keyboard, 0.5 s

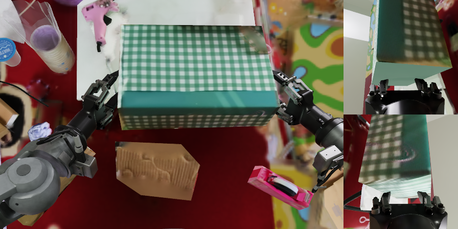R 244 718 264, -52 42 74, -6 -89 46, 61. L -99 719 256, 43 42 80, -1 89 -46, 60. Camera 1055, 3 97 25, 100 -3 0

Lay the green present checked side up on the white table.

R> d8 f24 w96 i10 x1 L> d8 f23 w97 i11
